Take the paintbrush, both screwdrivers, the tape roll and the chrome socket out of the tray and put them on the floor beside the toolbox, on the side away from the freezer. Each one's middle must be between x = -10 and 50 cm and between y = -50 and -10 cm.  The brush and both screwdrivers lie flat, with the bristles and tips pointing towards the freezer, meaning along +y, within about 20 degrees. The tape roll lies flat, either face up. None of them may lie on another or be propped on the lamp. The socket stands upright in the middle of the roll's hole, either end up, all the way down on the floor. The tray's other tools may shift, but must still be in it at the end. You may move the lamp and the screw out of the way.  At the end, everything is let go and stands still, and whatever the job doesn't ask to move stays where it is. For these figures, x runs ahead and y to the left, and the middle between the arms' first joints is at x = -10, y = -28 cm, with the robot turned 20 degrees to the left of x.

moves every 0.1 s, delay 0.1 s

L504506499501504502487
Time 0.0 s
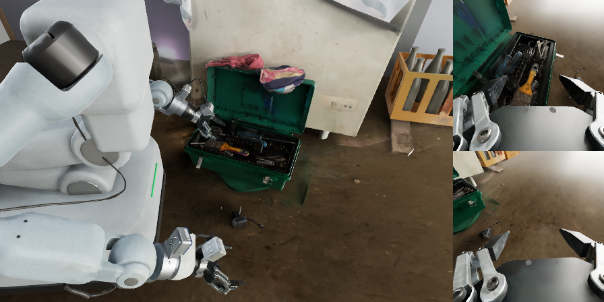C542 R510684343576560526534498406102e377591311 L500680478582557495493501400102e354605491

L508511499503508503487
L512515500504511504472
L512518500504512505479
L514519500504512505469
L514519499505512505479
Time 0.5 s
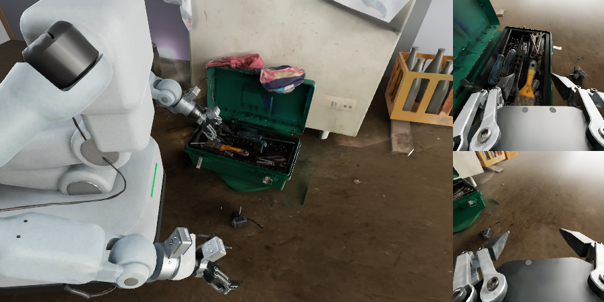C542 R510684343576560526534498406102e377591311 L504686477576563485476505403071e362609500

L513519499505512505470
L513518499504512504480
L510519501503508503482
L506520502502505502491
L502520500501503502495e512504508
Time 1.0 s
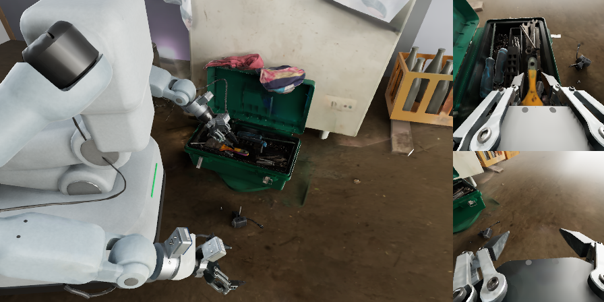C542 R510684343576560526534498406102e377591311 L510695477568569476459509409035e374615512

L501519502e509503505
L500511502500500500468
L499505501500499500468
L500501500500499500478
L500501500500500500479
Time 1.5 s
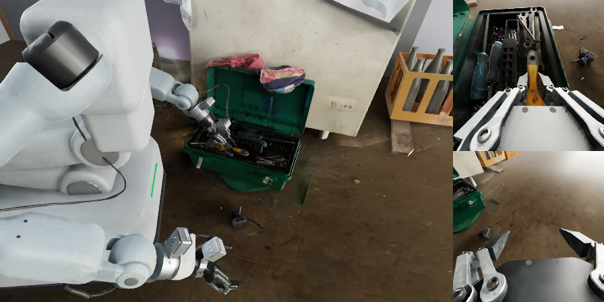C542 R510684343576560526534498406102e377591311 L510701477567570475457509410022e377616513

L500501500500500500479
L499486499
L498472497499500499490
L501460495498501496490
L500460495498501495490
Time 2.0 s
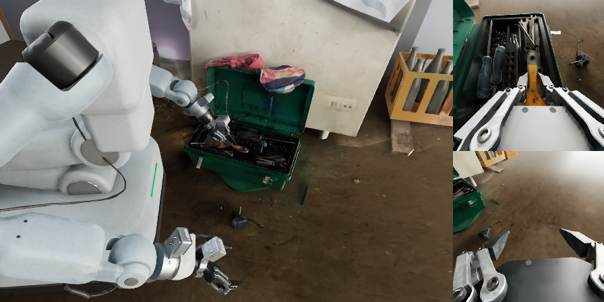C542 R510684343576560526534498406102e377591311 L509695477568569475458509410022e375614514

L500475497499501497490
L500489499
L501497500
hold
hold
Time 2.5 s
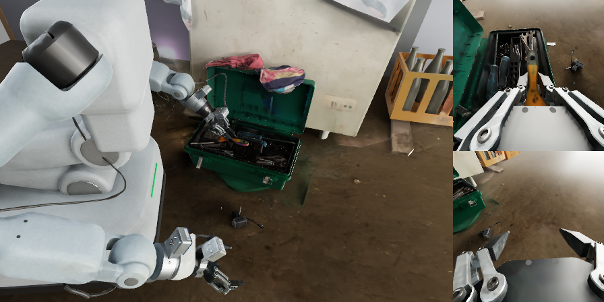C542 R510684343576560526534498406102e377591311 L509687476570566473457509410022e372611515

L501498499
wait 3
L496502486502505499490
L492505471504510499490
L493504473503509499490
L494503473503509499490
L492506469504512499490
L490506464504513499490
